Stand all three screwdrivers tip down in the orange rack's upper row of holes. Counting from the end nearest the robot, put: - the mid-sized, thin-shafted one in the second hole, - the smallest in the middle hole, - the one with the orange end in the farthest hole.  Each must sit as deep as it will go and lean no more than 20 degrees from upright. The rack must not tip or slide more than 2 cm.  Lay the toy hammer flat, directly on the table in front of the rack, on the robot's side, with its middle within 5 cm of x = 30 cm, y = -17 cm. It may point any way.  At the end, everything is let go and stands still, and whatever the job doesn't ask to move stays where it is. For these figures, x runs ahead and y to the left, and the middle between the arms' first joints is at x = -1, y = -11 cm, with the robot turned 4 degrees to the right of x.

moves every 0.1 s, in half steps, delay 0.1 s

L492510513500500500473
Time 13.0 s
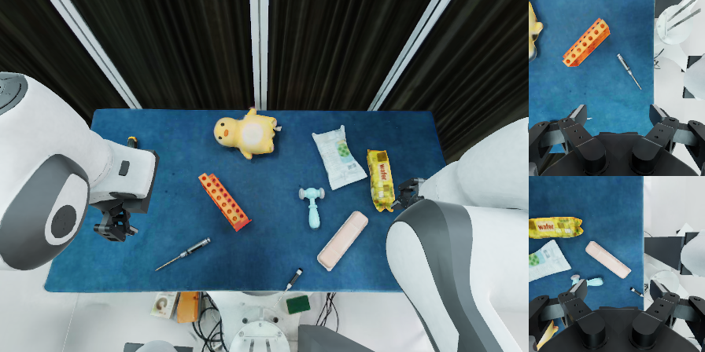C567 R567635280500600498493498400085e559550163 L442634290500600499495499400085e435549172

L485518526500500500473
L469536555500500500477
L459544572500502500486
L449552590499508498495
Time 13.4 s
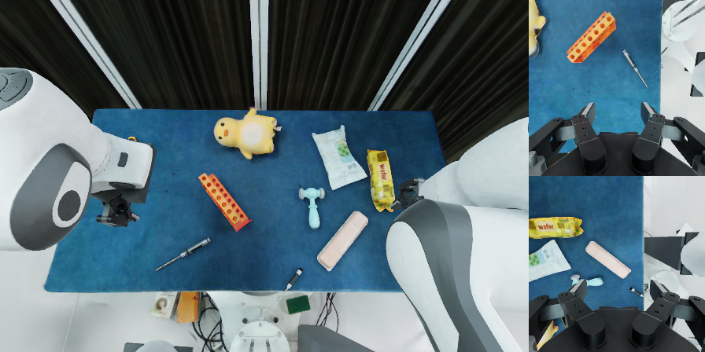C567 R567635280500600498493498400085e559550163 L438639297500600500494500400061e435546181

L448554595499516496500
L443554602498528491500
L446554602498538487500
L447554604495544486500
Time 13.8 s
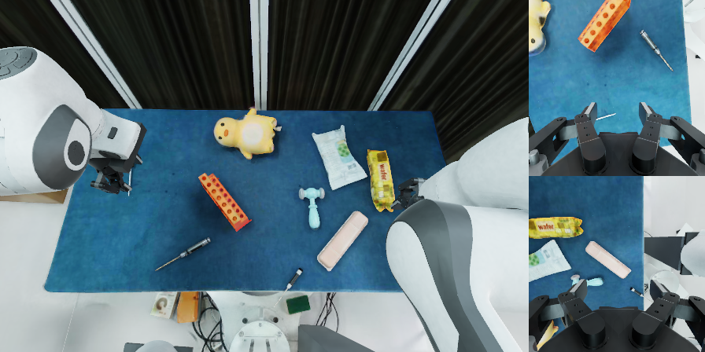C567 R567635280500600498493498400085e559550163 L426651316504600499478500402058e434542207

L449552602495548486500
L450554601492548486500
L446552599491548484500
L446554599489550486500
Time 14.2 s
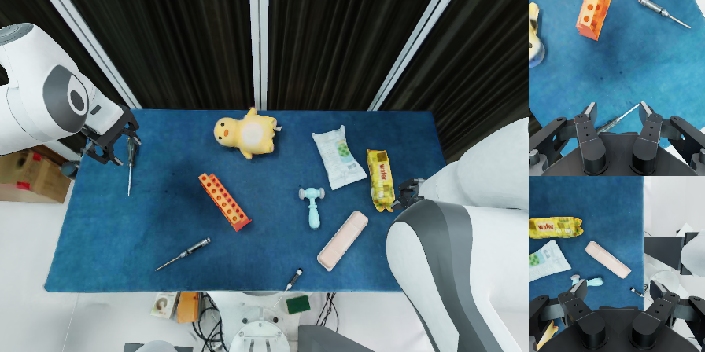C567 R567635280500600498493498400085e559550163 L415663337512599491445499416058e433548237

L448554598489550486500
L452554593486552488500
L454554589484554489500
L458552578484558492500
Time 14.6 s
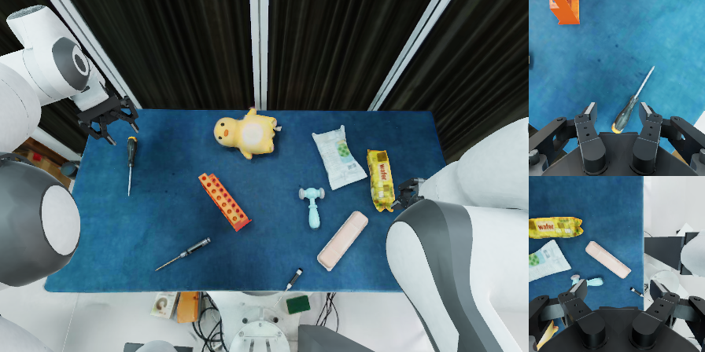C567 R567635280500600498493498400085e559550163 L404675355515596477417500444058e429567263

L464550569484558492500
L476540545484550495500
L483532530485544496500
L493520515489532498500
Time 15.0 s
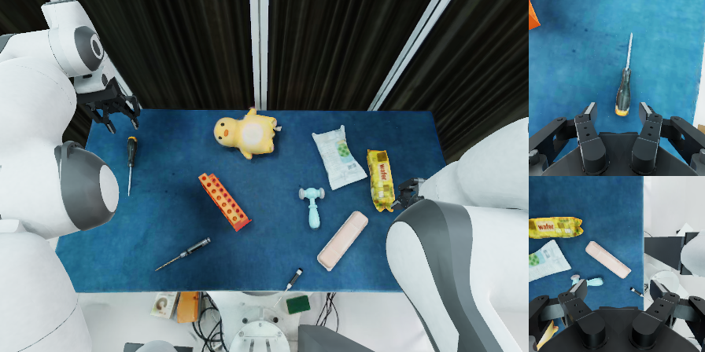C567 R567635280500600498493498400085e559550163 L398686367507592462402500481058e423591280

L496512508493520500500
L497504502497510500500
hold
hold
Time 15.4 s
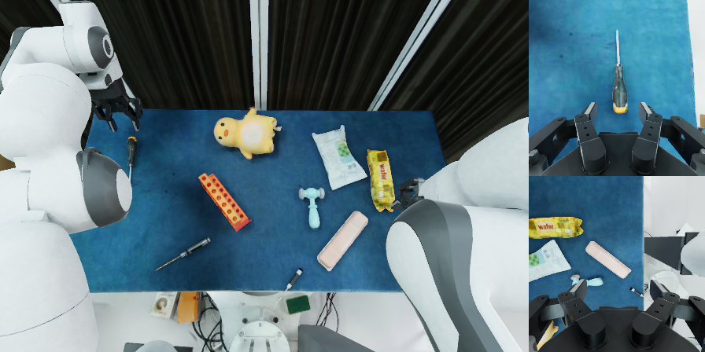C567 R567635280500600498493498400085e559550163 L397688368502590458400500494058e423601283

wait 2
L501510494
L499522488
L499544478500496500500
L497554472
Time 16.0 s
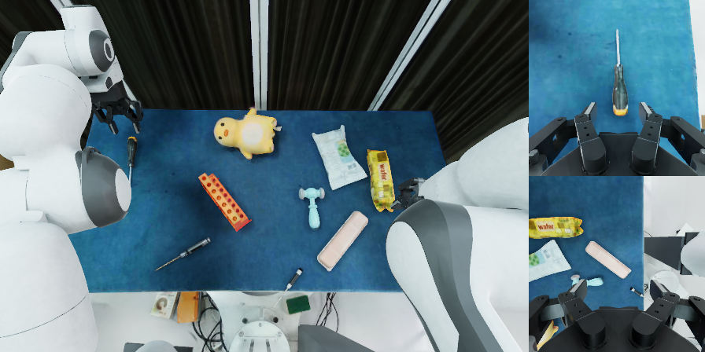C567 R567635280500600498493498400085e559550163 L397691367503590457400500494058e423600283

L499554471
L499548476
L503532483
L502522489
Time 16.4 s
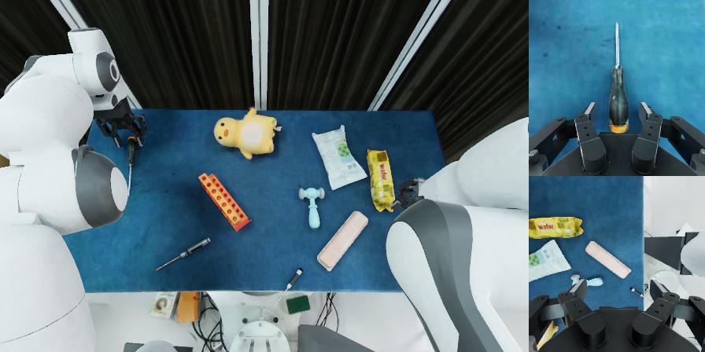C567 R567635280500600498493498400085e559550163 L396702361503590457400500492058e423597282

L501508494501498502460
L499502498501498502460
L500500500500500500460
L500500500500500500460
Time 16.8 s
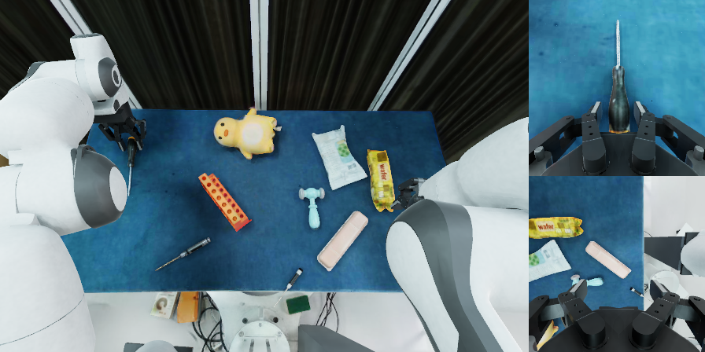C567 R567635280500600498493498400085e559550163 L396704360503590457400500492040e423597282

L500500500500500500465
L500500500500500500472
L500490500500500500472
L500478500500500500472
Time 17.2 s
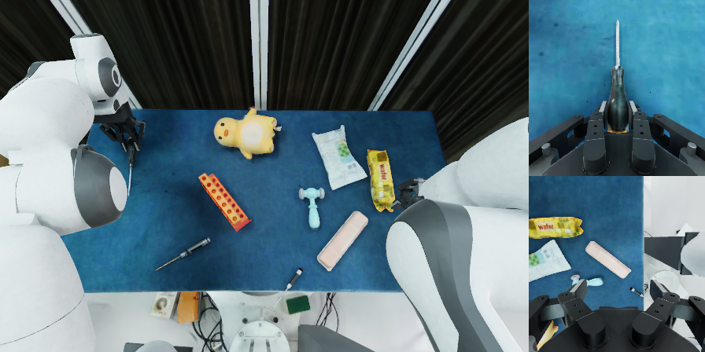C567 R567635280500600498493498400085e559550163 L396704360503590457400500492028e423596282

L506456495e495468486
L513444491e497456482
L525440484503498500490
L532444479
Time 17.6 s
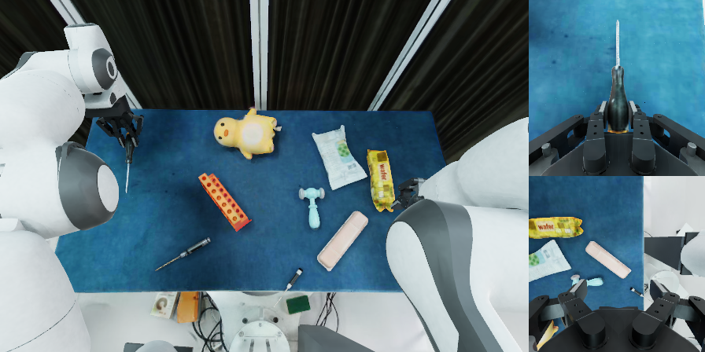C567 R567635280500600498493498400085e559550163 L398695360504591458400500492028e423590279

L535454477508496501490
L533462481513494501490
L521476485513496501490
L515484487507496500490
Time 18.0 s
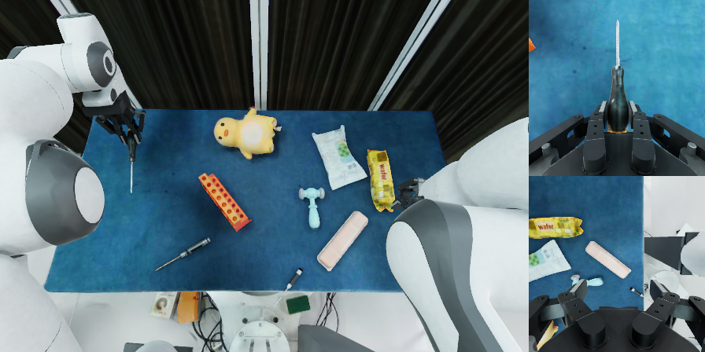C567 R567635280500600498493498400085e559550163 L405685356504593464401500489028e426578273

L508496497
L503500498
hold
hold
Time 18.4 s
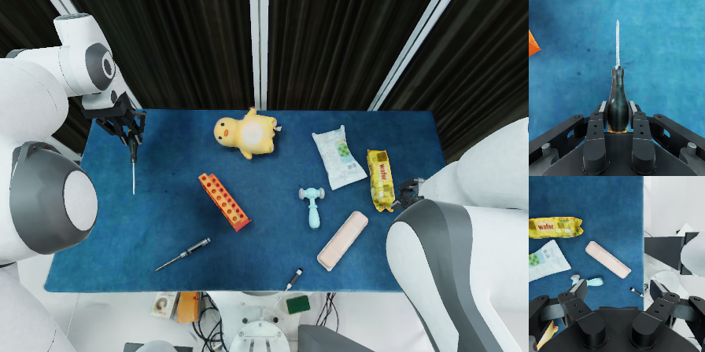C567 R567635280500600498493498400085e559550163 L406684355505594466401500487028e427573269

hold
L511490494508496501490
L522482489515494504490
L547464473526488505490
L562454466535482507490
L577440456542480509490
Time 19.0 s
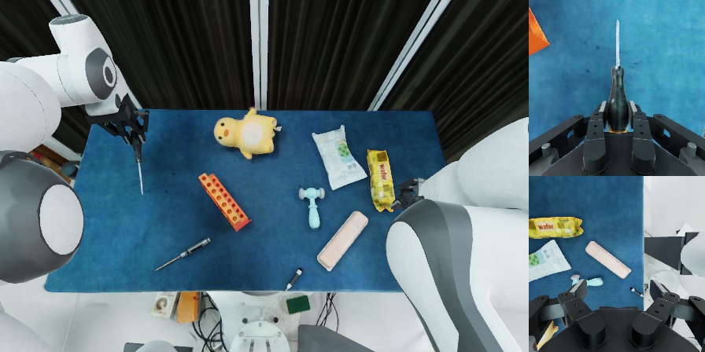C567 R567635280500600498493498400085e559550163 L412679353504598480402500480028e430563260

L584430448544478512490
L588426447545478514490
L586426449545480517490
L580428451543478521490
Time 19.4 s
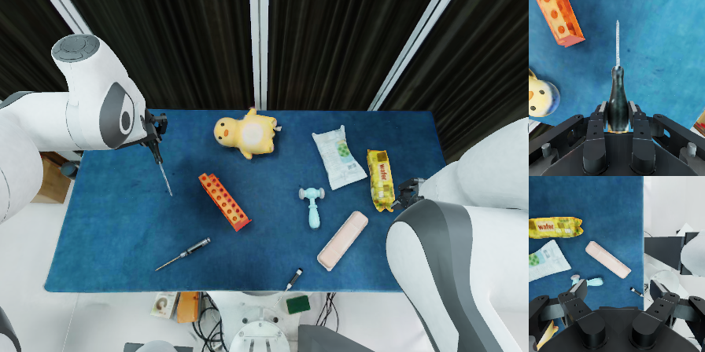C567 R567635280500600498493498400085e559550163 L430664344496599512406501465028e436547233

L577430456541478522490
L549458472525486514490
L541464475525486514490
L523476488518488511490
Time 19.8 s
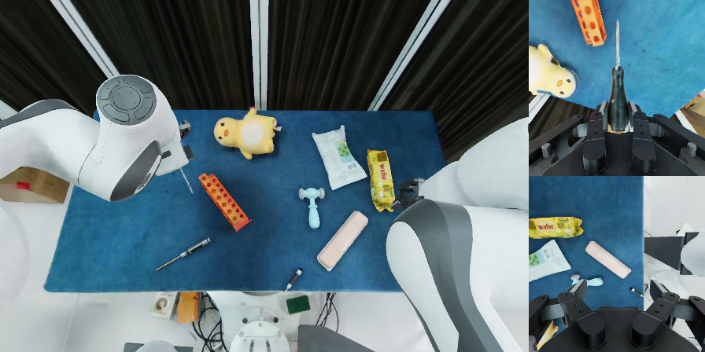C567 R567635280500600498493498400085e559550163 L444651336482592534412500453028e438542212

L550456473527486517490
L533468478518488511490
L536466478526486518490
L538468477531480522490
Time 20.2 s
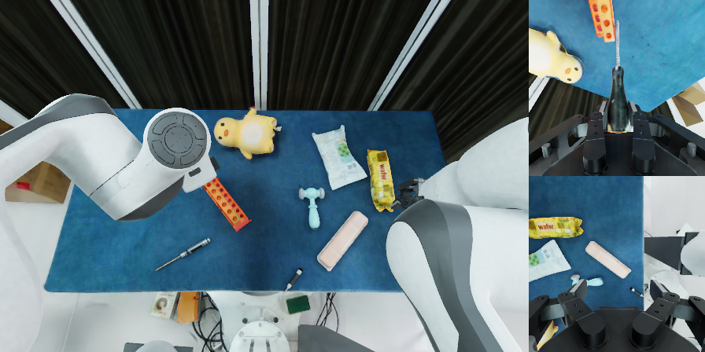C567 R567635280500600498493498400085e559550163 L452644332469583546417500445028e441542203

L543468478535482527490
L533476481527484523490
L511494494520486517490
L507498500519488516490
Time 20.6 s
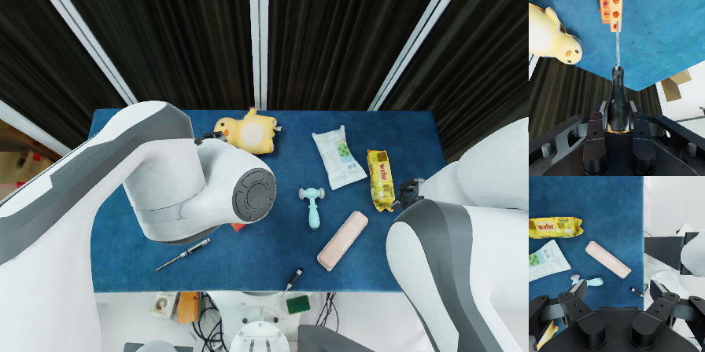C567 R567635280500600498493498400085e559550163 L459639327451566557424500435028e446542198

L512500499518490514490
L509502498515490514490
L502504503511492512490
L501506504510494510490
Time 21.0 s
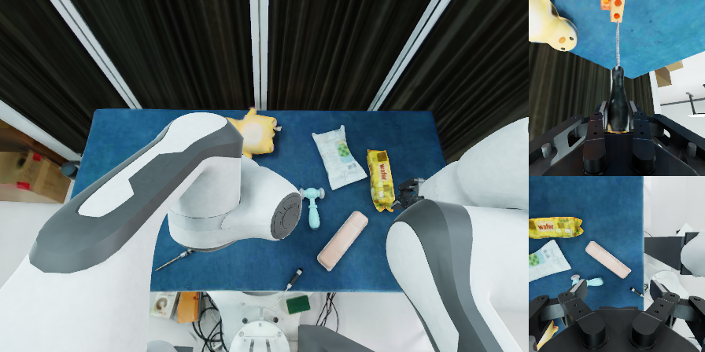C567 R567635280500600498493498400085e559550163 L461640327441554560429500430028e448542201

L501502504506496505490
hold
L501496504
hold
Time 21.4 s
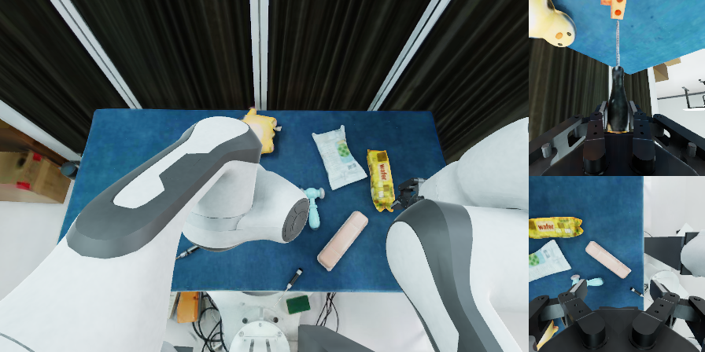C567 R567635280500600498493498400085e559550163 L461640327438550560431500428028e449542205

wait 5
L500508500
L499518498
L499526498
L498524501
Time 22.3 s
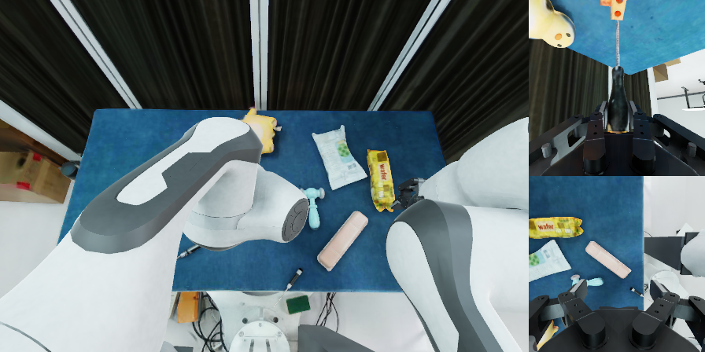C567 R567635280500600498493498400085e559550163 L461642327437550560431500428028e449542206

L500522503
L501524502
L501536502
L500544500
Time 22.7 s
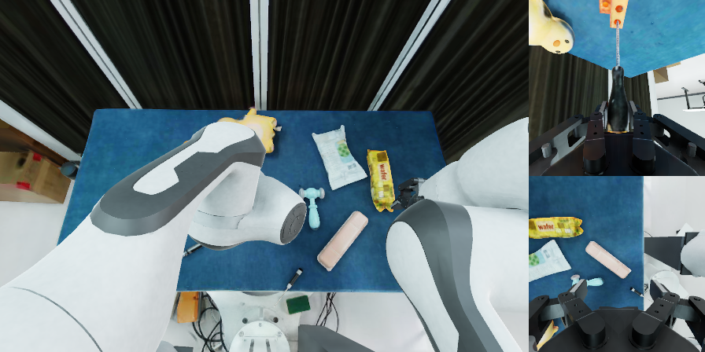C567 R567635280500600498493498400085e559550163 L461647327437550560431500428028e449543211

L498554501
L501556502
L502556503
L502554503
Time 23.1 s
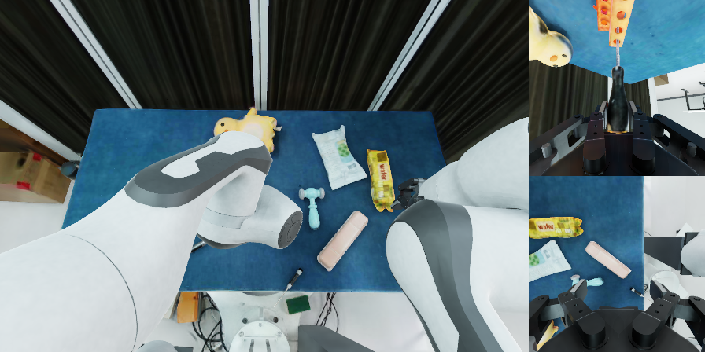C567 R567635280500600498493498400085e559550163 L461658327437550560431500428028e448544221

L500540503
L500528503
L501510502
L500504500
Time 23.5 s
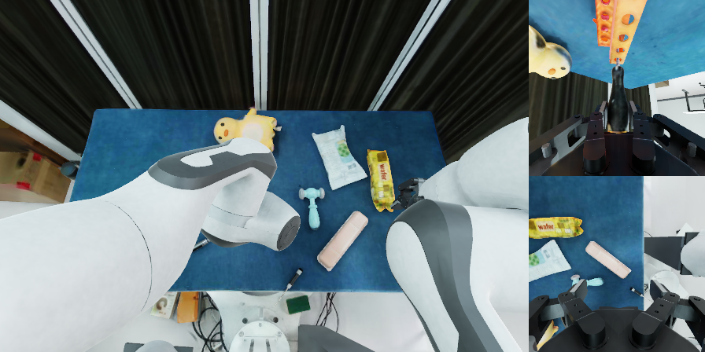C567 R567635280500600498493498400085e559550163 L461666327437550560431500428028e448546229

hold
hold
R515500497 L500500500500500500521
R528498494 L500500500500500500521
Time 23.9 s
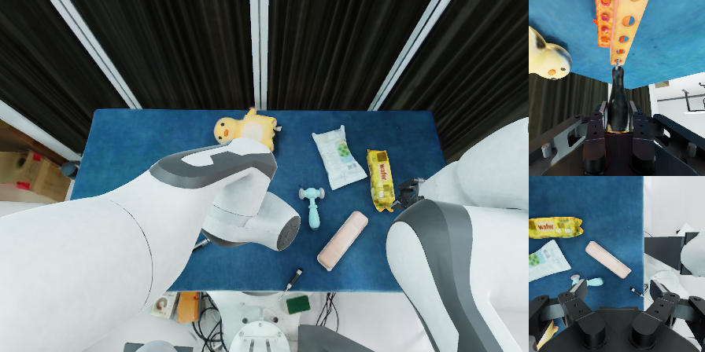C567 R568635280500600498493498400085e559550163 L461666327437550560431500428028e448546229

R555496487 L502500499500500500521
R569492482 L502500499500500500513
R588490477 L512492489
R595490477 L521484477
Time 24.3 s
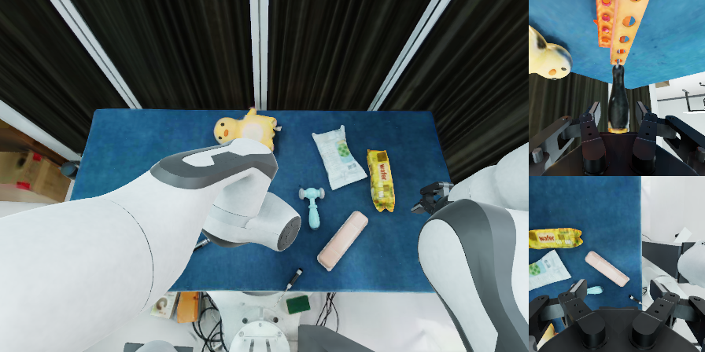C567 R579634277500600498493498400085e559550162 L461666327437550560431500428049e448545228

R585494480 L542470459
R568498485 L551462448
R543510491 L562476442497502500492
R529516496 L563494444495506496492
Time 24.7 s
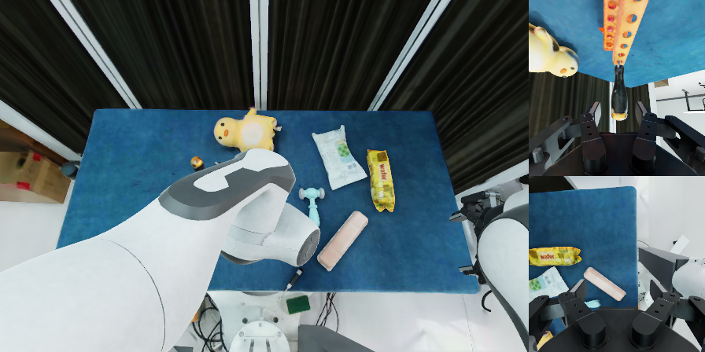C567 R595634273500600498493498400085e558551161 L470660319438550561430500428047e450544220

R512514499 L564516448482516486494
R503506500 L563518454473526477500
L561516455466534471500
L562522449460538472500
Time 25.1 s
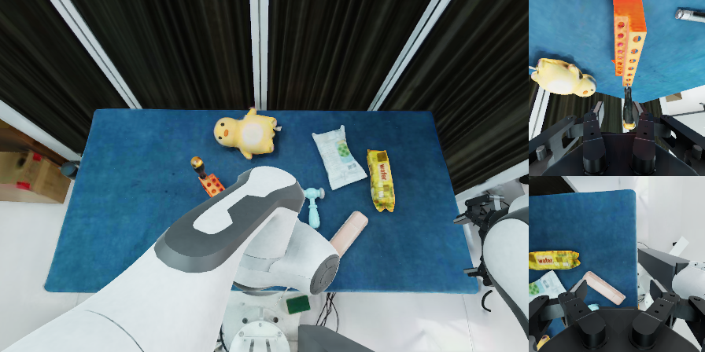C567 R597636273500600498493498400085e558550162 L483662310450562561422500437041e451543211

L565530447455538476500
L565530450455538479500
L569532449453538480500
L571534448451538484500
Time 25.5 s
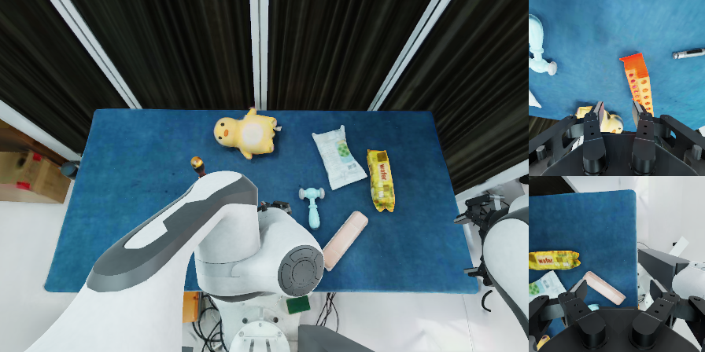C567 R597636273500600498493498400085e558550162 L499668298483587545406500465040e448542204

L571536448450540490500
L573534451448540491500
L567534453448538496500
L567534456447538499500
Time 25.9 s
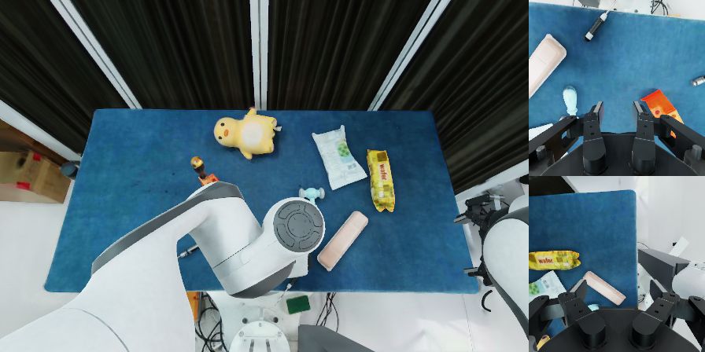C567 R597636273500600498493498400085e558550162 L513675287498599514400499495040e449543214

L565534460448538504500
L561534462448540504500
L551534468450540510500
L547532470451538514500
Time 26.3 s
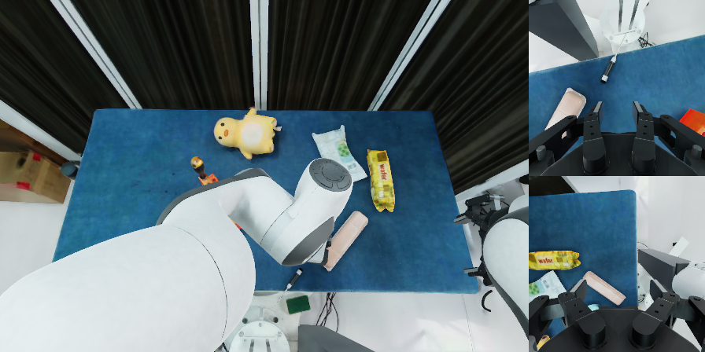C567 R597636273500600498493498400085e558550162 L525683277494597477403499525040e458549231

L541528478453538520500
L535526484454538522500
L521522492461534521500
L515518497467530519500
